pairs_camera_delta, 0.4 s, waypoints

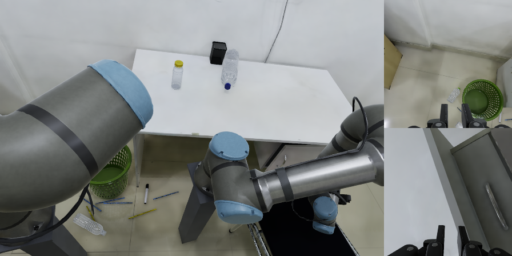R 646 142 1034, 41 -81 41, -49 18 85, 18. L -589 -270 557, -27 20 94, 95 -11 30, 19. Camera 1478, 15 -64 -76

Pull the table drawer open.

R: position x=-2 y=-22 z=+111 rotation rx=+0.0 ry=+17.6 rz=-15.2 | L: grip=-1
